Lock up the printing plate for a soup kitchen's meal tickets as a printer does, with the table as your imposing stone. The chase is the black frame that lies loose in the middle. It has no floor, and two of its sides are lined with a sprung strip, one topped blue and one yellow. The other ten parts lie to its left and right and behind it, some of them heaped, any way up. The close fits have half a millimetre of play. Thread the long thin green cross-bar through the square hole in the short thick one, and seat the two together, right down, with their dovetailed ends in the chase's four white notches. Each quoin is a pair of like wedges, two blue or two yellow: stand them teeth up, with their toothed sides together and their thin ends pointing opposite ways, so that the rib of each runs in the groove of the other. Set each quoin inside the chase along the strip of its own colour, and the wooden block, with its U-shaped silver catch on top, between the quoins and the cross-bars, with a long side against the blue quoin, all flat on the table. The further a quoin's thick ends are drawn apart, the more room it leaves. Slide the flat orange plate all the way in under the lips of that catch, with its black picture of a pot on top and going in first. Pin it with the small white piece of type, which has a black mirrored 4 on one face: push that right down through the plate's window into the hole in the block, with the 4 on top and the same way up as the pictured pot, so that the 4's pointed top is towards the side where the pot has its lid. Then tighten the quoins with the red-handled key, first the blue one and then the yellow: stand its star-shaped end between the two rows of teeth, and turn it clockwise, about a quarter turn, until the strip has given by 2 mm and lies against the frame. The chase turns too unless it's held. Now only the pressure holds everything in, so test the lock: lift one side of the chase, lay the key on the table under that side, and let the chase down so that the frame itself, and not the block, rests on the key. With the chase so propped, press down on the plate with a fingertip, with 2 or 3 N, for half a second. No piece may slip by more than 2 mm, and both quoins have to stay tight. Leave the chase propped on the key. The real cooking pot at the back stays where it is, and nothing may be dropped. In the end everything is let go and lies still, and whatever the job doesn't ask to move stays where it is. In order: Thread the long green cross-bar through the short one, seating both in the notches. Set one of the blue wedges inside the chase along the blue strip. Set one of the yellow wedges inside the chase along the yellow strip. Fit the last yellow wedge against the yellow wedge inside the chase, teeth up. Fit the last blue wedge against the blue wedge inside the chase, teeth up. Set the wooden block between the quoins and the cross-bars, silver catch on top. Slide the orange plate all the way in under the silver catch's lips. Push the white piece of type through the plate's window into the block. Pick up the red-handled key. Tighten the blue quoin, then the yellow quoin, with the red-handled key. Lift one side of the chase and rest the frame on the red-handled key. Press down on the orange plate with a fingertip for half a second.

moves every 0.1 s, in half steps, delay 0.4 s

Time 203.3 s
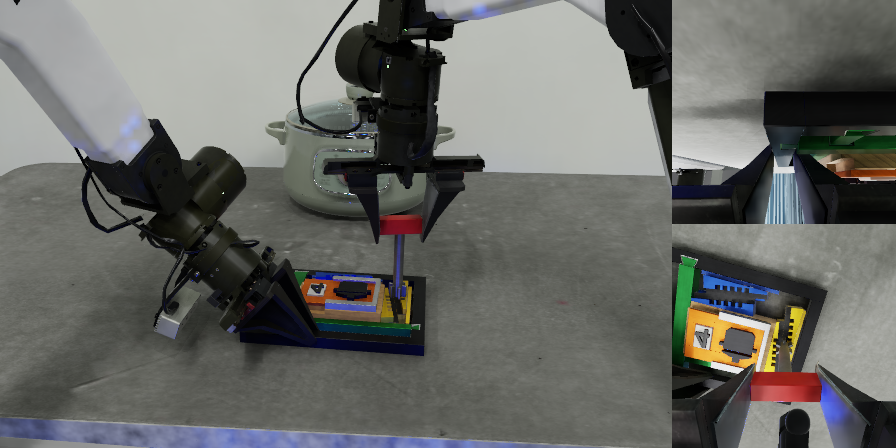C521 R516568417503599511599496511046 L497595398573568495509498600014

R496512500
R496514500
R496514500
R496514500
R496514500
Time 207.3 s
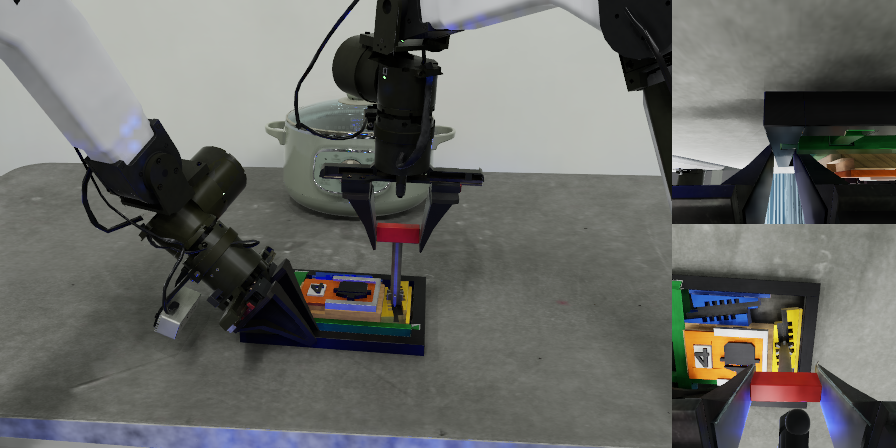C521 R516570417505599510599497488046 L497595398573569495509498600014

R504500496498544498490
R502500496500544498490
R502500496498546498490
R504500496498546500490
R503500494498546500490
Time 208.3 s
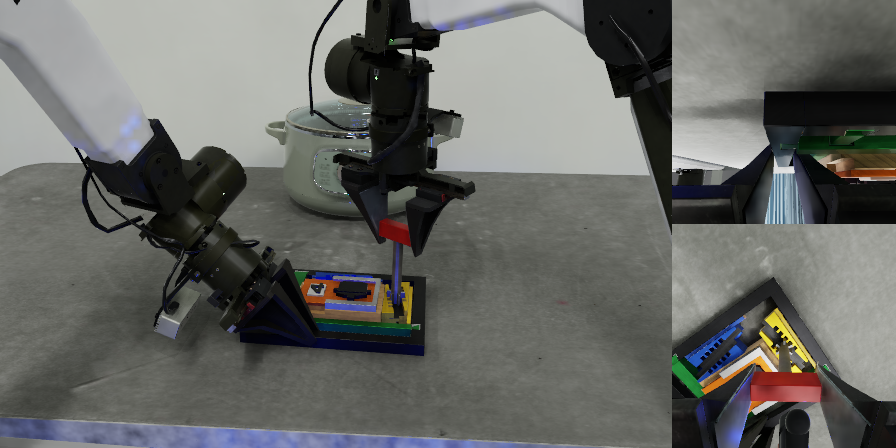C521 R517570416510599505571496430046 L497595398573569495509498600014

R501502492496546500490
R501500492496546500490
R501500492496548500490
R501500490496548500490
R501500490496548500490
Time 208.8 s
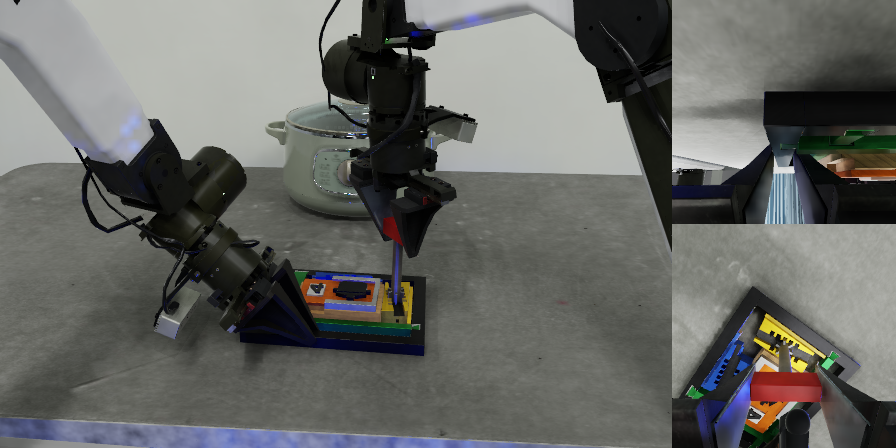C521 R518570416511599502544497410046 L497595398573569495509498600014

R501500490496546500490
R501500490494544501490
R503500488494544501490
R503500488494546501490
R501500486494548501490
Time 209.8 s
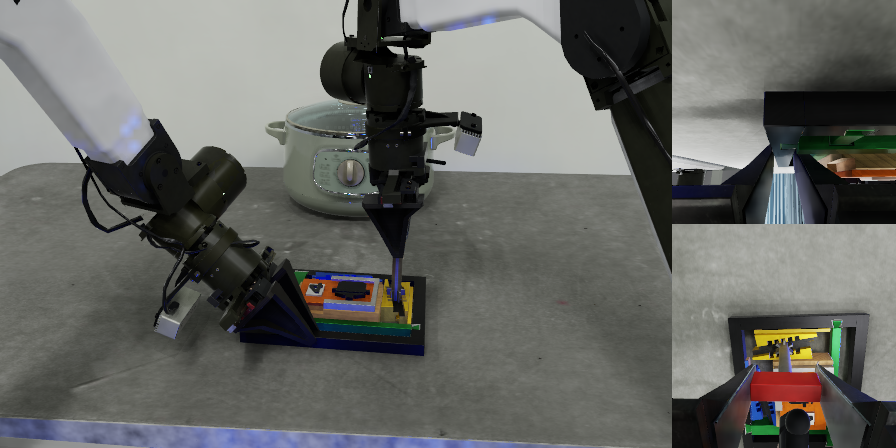C521 R517570416510599497479499402046 L497595398573569495509498600014

R498500482492522501490
R498502482492512501490
R498502484492496501490
R498502484492484501490
R498500484492486501490
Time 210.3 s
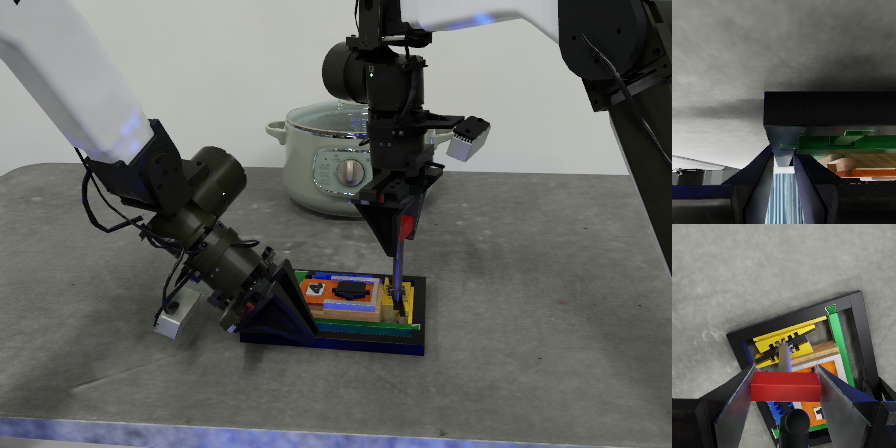C521 R517570416508600495454499411046 L497595398573569495509498600014

R498500484492492501490
R500502482492496501490
R500502484492498501490
R498502484492498501490
R500500484492498501490
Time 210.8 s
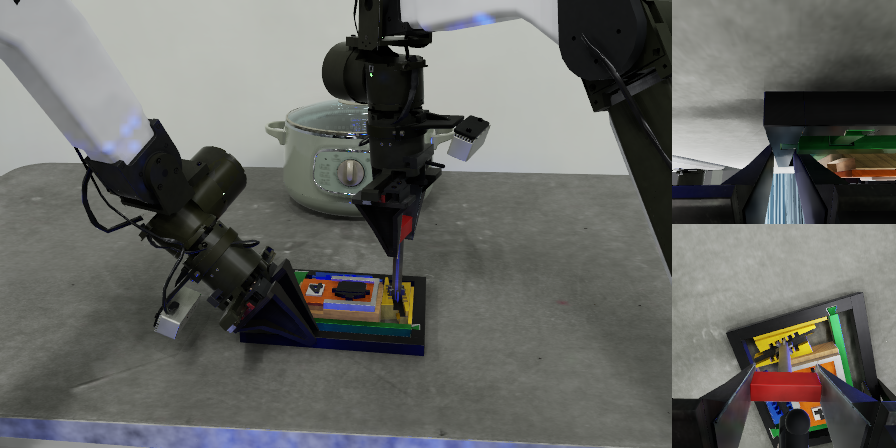C521 R517570416508600495457499410046 L497595398573569495509498600014

R500500484492498501490
R498502484492500501490
R498500484494500501490
R499500486494500501490
R499500486494500501490
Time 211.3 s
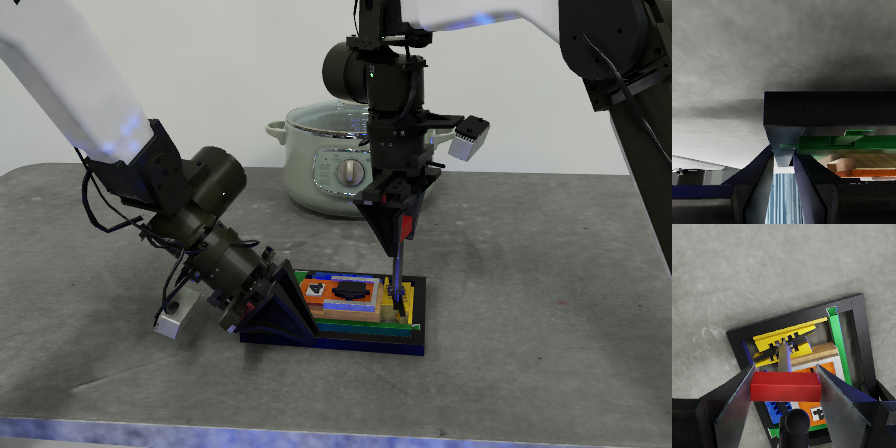C521 R517570416508600495458499409046 L497595398573569495509498600014

R499500486494500501490
R499500490
R497500490
R497500492 L500500504
R497500492 L500500504
R497500492 L500500504
R497500494 L501500506
R497500494 L501500506
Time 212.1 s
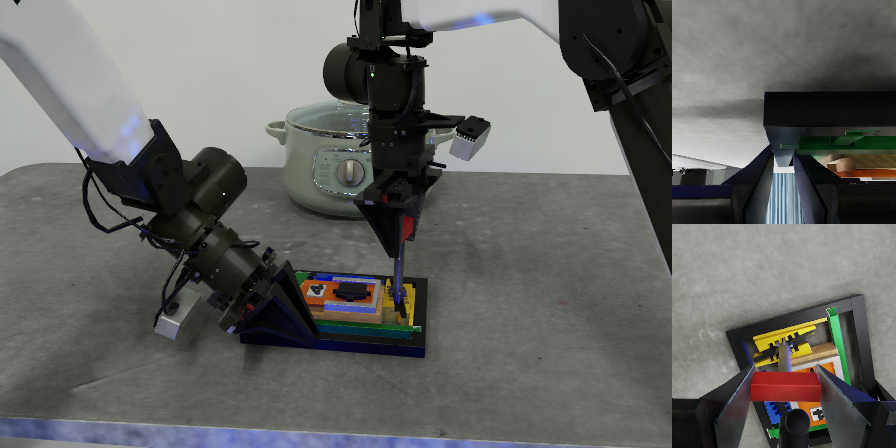C521 R517570415508600494458498409046 L497595398573568494510498600014

R497500494 L501500506
R497500494 L500500504
R497500494 L500500504
R497500494 L500500504
R497500494
R497500494
R498500496 L500500504
R497500494
R497494494
R497488494
R497484494
R497480494 L500500504
R497476488506484495490 L499500506
R496474480511470489490 L499500506
R506472516532462483490
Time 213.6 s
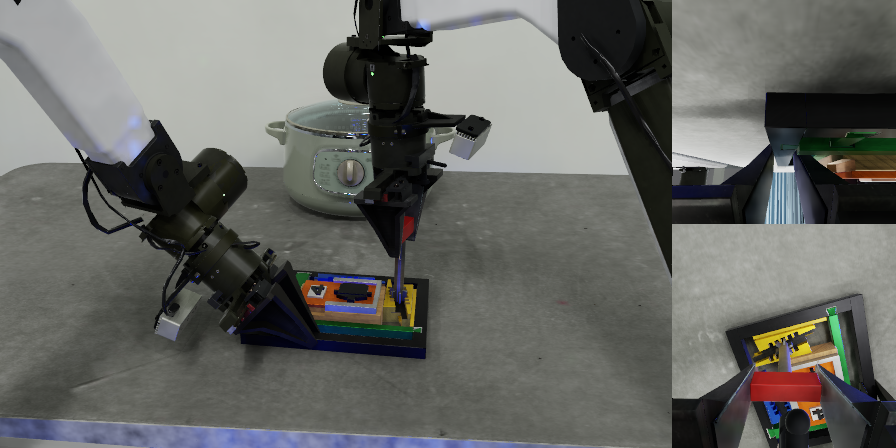C521 R517570415508599493458497409046 L497595397573568494510499600014

R517470547548462481490 L499500494
R519474552550462481490 L499500494
R513474551550462481490 L497500494
R509476551551462483490 L499500494
R507476554551464483490 L499500494
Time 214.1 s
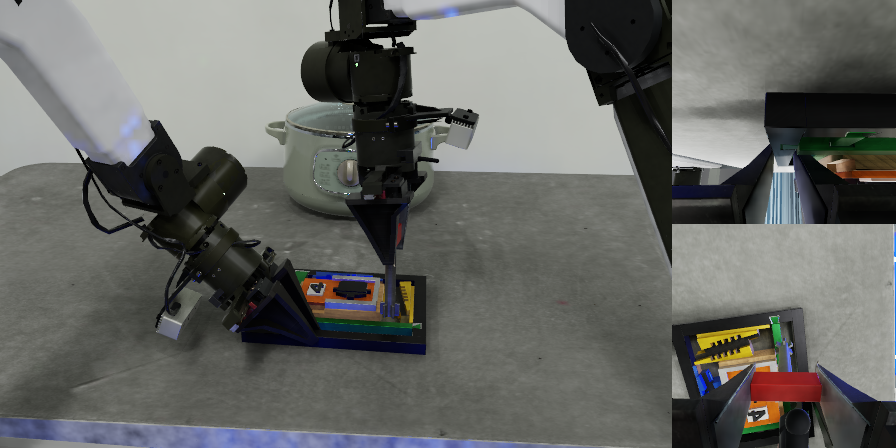C521 R514566402512598486477489403046 L498595399573568495507499600014

R505474554553464485490 L499500494
R505474554553464485490 L499500494
R503472554553464485490 L500500496
R499472554553464487490 L500502496
R497472553553464489490 L500502496
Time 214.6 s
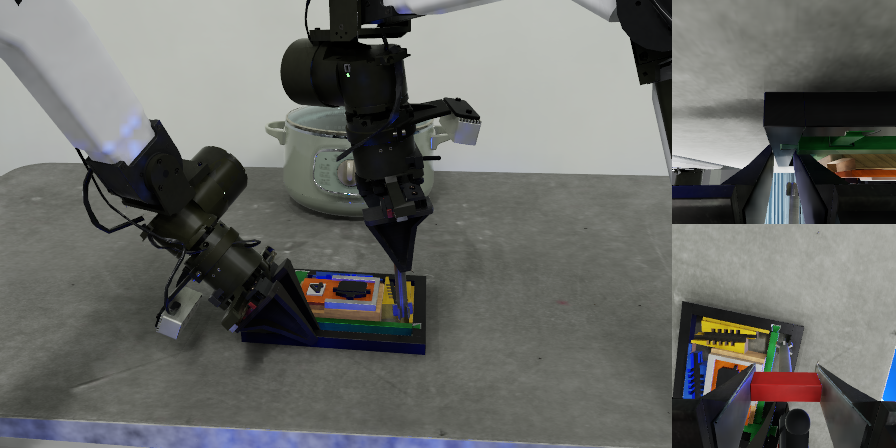C521 R516565397522597504509502400046 L497595399573568496508498600014

R497470553553464489490
R495468553553464489490
R493466553553466491490
R491464551553466491490
R489462549556466492490
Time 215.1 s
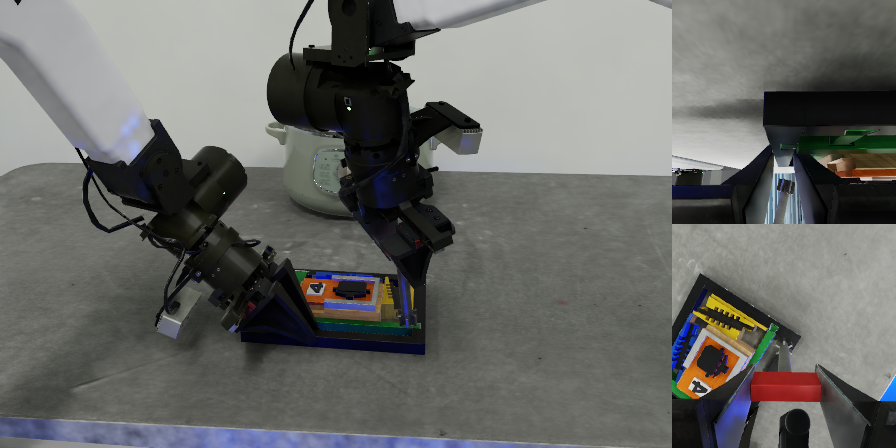C521 R517566393526594524543512410046 L497595399573568496508498600014

R489460549556468492490
R487458548554468495490
R487454548554470497490
R484454544554470497490
R484452544554470497490
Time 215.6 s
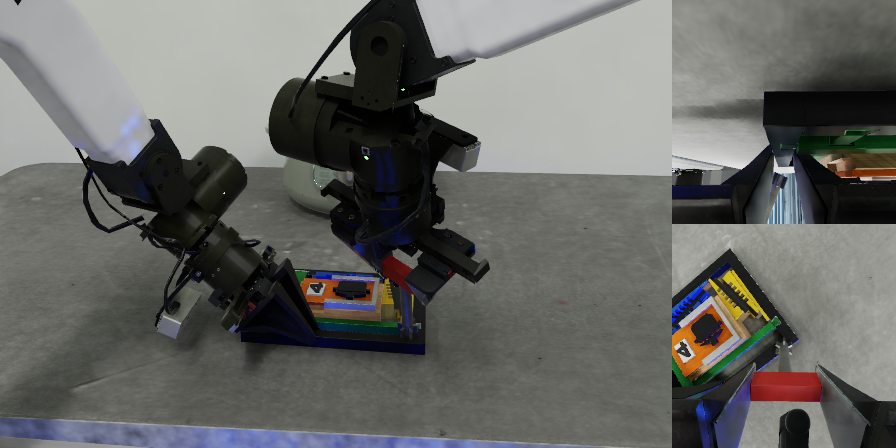C521 R517569389522587544572516432046 L497595399573568496508498600014

R484452542554470499490
R484450540554472501490
R484450538552474501490
R484448538552476501490
R483448536551476503490
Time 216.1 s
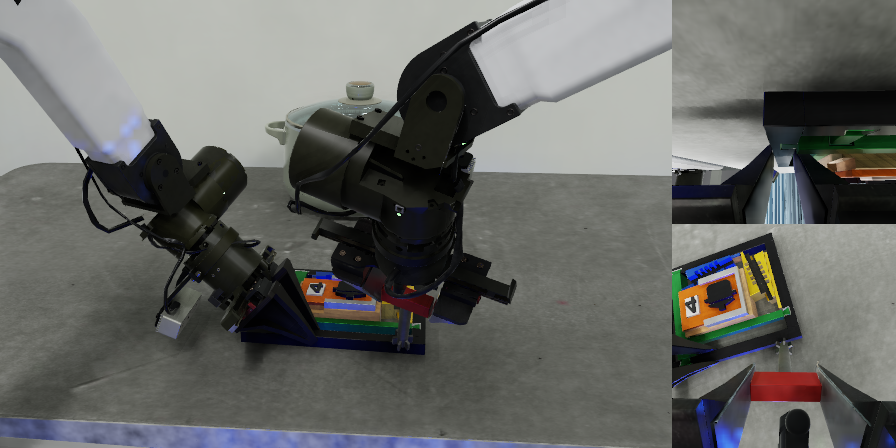C521 R516571385510580559592515464046 L497595399573568496508497600014

R483450534551476505490
R483450534551478505490
R483454530547478505490
R484460524543476506490
R484468518539474506490
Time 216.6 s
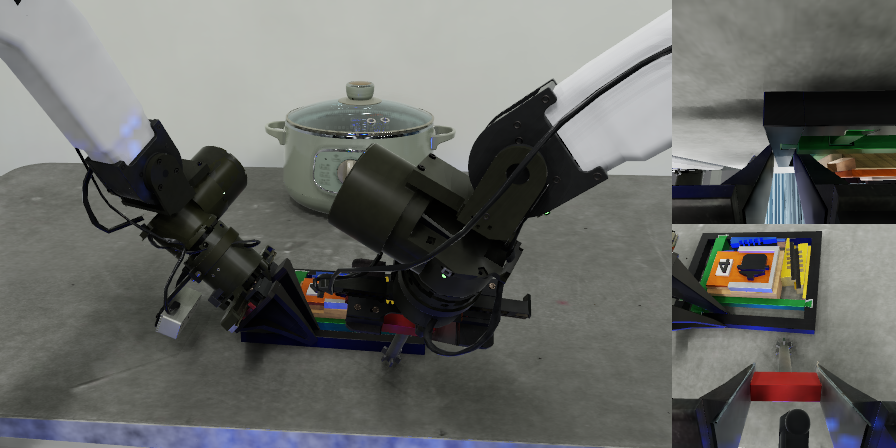C521 R515574381492571570600510501046 L497595399573568496508497600014

R481476512537474506490
R483478512531478507490 L500496500
R485478512525484508490 L500494500496500500490
R488478519519496512490 L500490500492502503490
R488480525517506514490 L500484500488502501490
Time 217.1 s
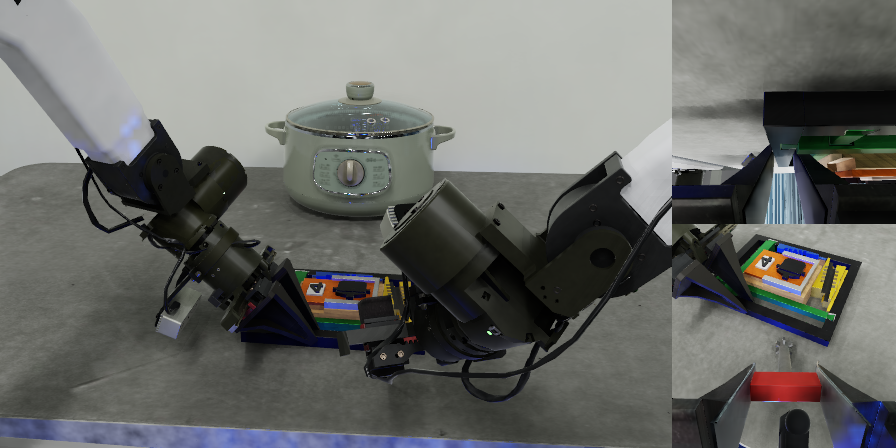C521 R514576379474558577595499532046 L497595399573568496508497600014

R494480523516512517490 L500482500486500501490
R500476520516514517490 L502482500486500499490
R504476518516514517490 L502482500486500499490
R504478520516516517490 L502480500486500499490
R504480522516518517490 L502480500484500500490
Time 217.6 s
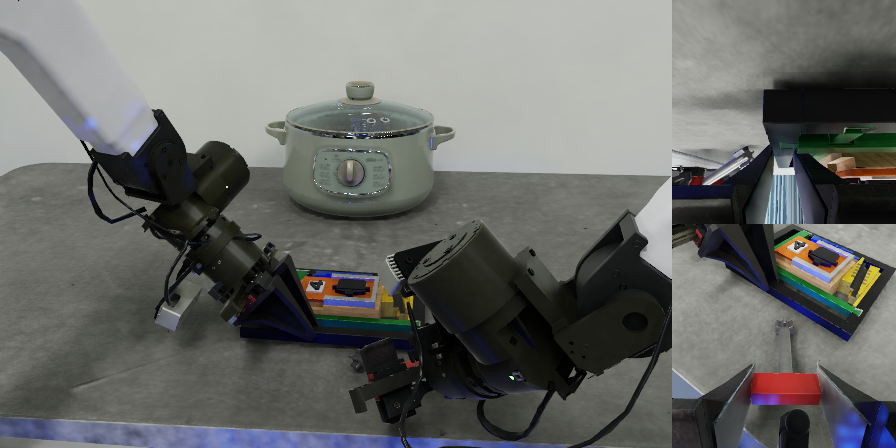C521 R512582376464556575588493547046 L497594399571570493509501600014

R504478524516518519490 L502480500484500500490
R502476524516518519490 L502482500486498497490
R503474526516518519490 L502484500488498497490
R503474526516516517490 L502484500488498499490
R505478526513516513490 L502486500490498497490
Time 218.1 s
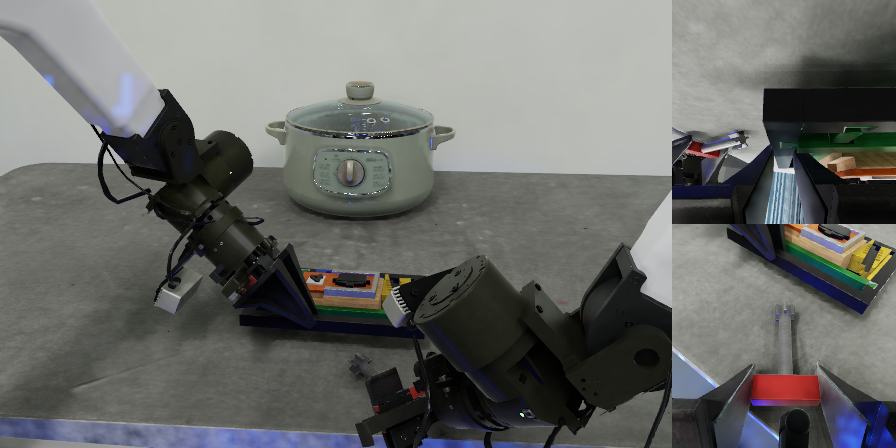C521 R513587373463556574587492549046 L497590399570570486509510599014

R504482524513516511490 L502490498492498497490
R506488523511514509490 L504492498494498497490
R508488521511512509490 L502492500494498497490
R510488519509510507490 L502492500494498497490
R510488517507510505490 L502492498494498497490
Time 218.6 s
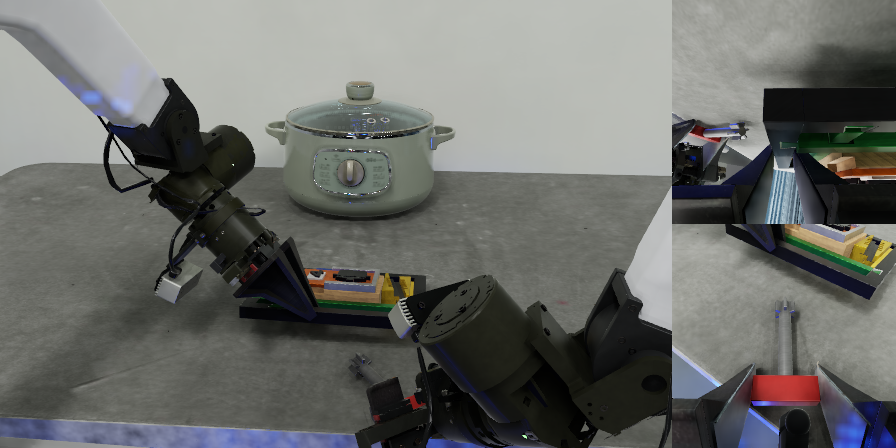C521 R512588373462553576588496547046 L497589399570570483509514599014

R510488517505512506490 L504494498494500499490
R510488517505512506490 L504494498
R510488517507510505490 L502496498
R510488517507510505490 L502498498
R510488517507510505490 L502498498
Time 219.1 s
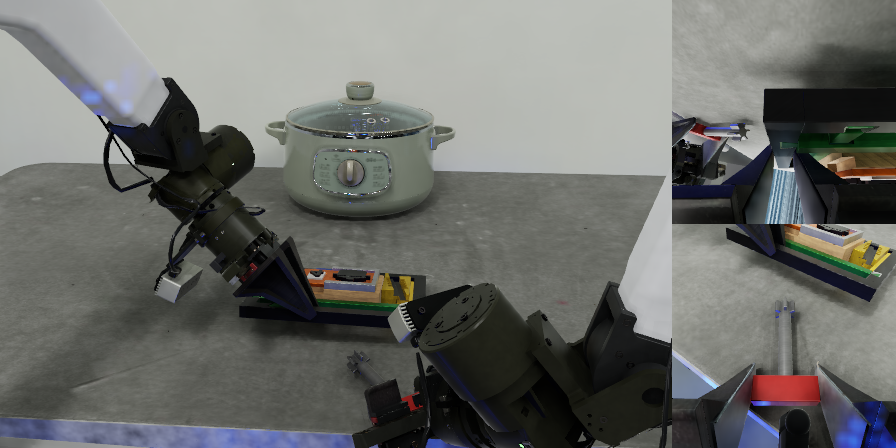C521 R512588373462550578588496546046 L497588399570569483509515598014

R510488517507512505490 L502498498
R510488517507512505490 L502498498
R510488519507512505490
R512488519505512506490
R510488517505510506490
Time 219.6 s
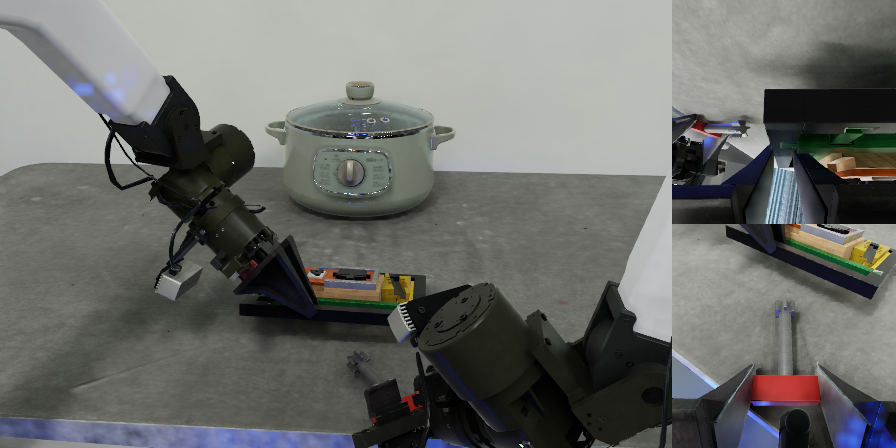C521 R512588373462550578589496546046 L497588399570569482509517598014

R510488517507510505490
R510488517507510505490
R510488517507510505490
R507488529507512505490
R504488542507510505490
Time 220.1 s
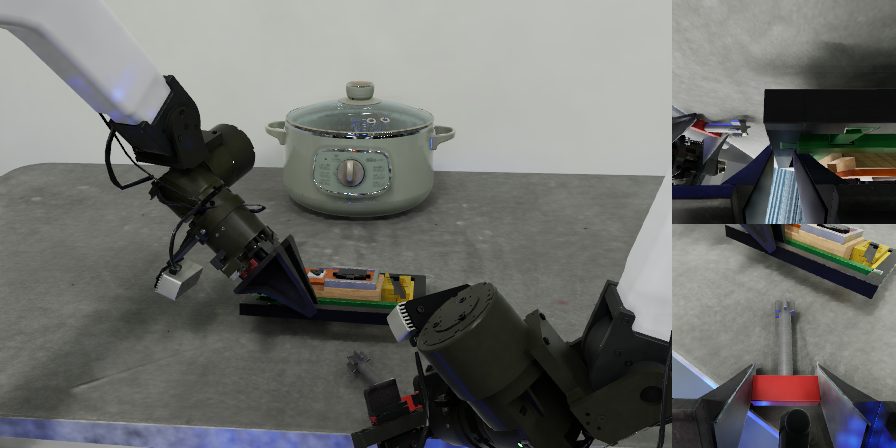C521 R512588373462550578589496546046 L497588399570569482509517598014

R505488548507510505490
R507486550507510505490
R507486550507512505490
R500500500500500500490
R500500500
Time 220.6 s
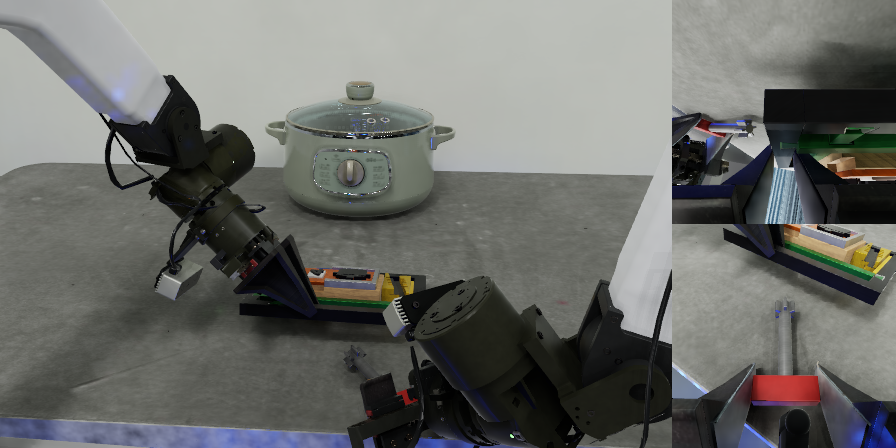C521 R511588376461550578588496547046 L497588399570569482509517598014

R505498506
R508498515502508502490
R511500513502508502490
R511500513502508502490
R511498513502508502490
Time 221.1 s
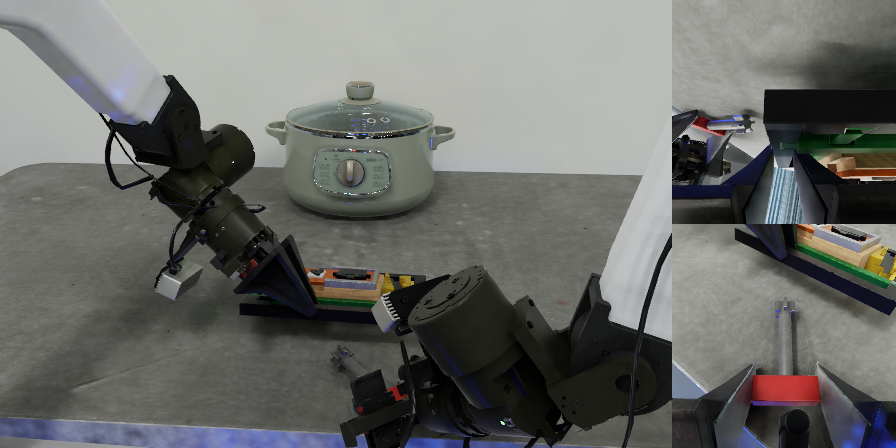C521 R508588376458551575586496551046 L497588399570569482509517598014

R511498511500508502490
R513500511500508502490
R513500511502508502490
R511498513502508502490
R509486513498510500490 L500498502
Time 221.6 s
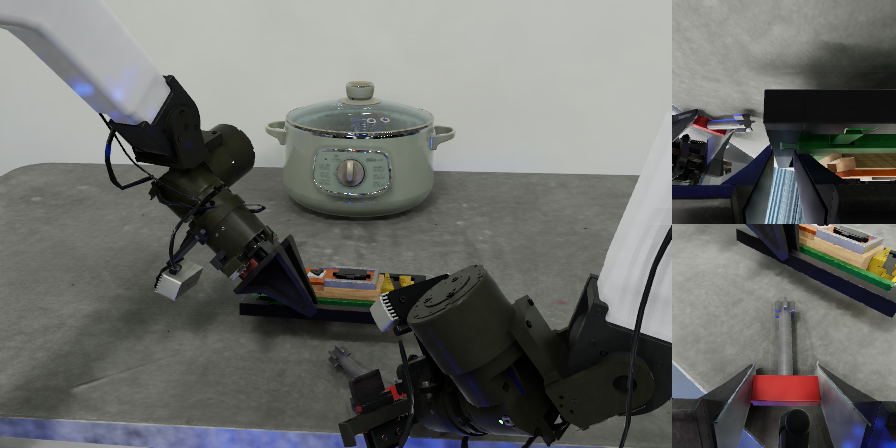C521 R508588376458551575586496551046 L497588399570569482509517598014

R511478513492508497490 L500496502498500500490
R516484519496510496490 L500496502496500500490
R515486529504514502490 L500496502
R512484539509514505490
R513482547511514505490
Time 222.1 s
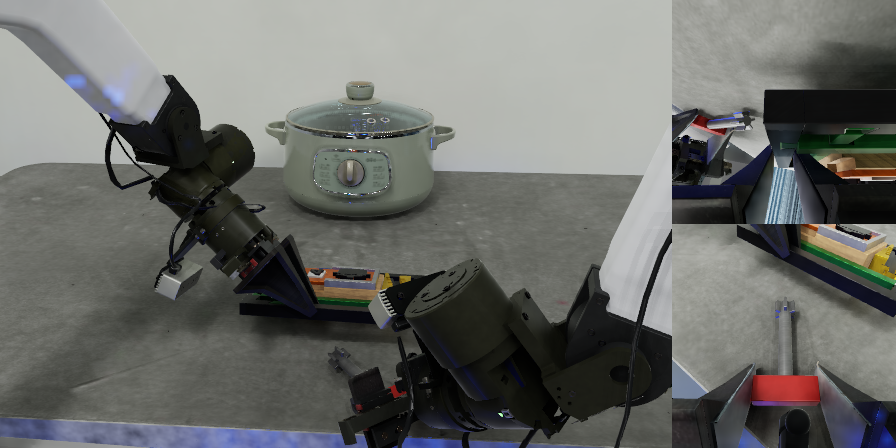C521 R508588376458555572585496553046 L497588399570569481509518598014

R515482551511516505490
R519484552511516505490
R520484544513518505490
R520484544512518503490
R523484548512518503490
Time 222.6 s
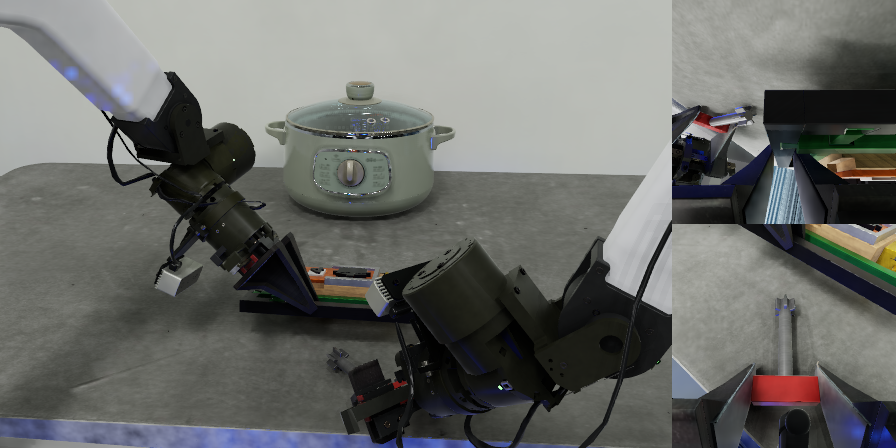C521 R508588377457559568584497555046 L497587399570569480509519598014

R525484548512518503490
R525484548512520501490
R527484550514522501490
R527484552514522501490
R527484546514520501490
